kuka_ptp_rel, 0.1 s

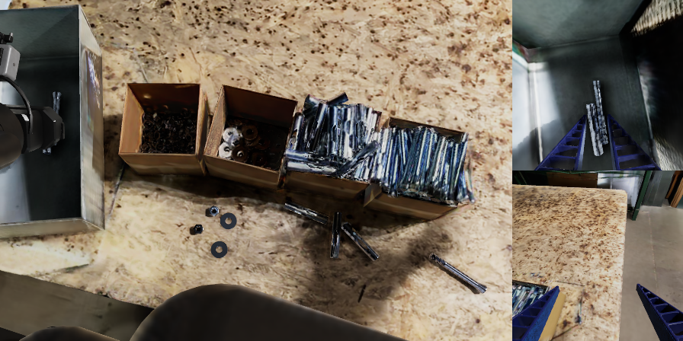R joints -17 -46 -27 -132 -59 91 -81, 437 -313 199, 78 23 -59, 26 -96 -2, 103. L joints -38 114 -66 -139 37 43 -1, 310 392 33, 50 12 -86, 23 -97 -1, 29. Camera 148 6 737, 24 7 -97, 29 -96 0

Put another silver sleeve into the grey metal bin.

L: PTP_REL {A1 -0.78, A2 2.64, A3 1.78, A4 -0.05, A5 7.03, A6 -2.11, A7 5.90}
L: GRIP(29.8)
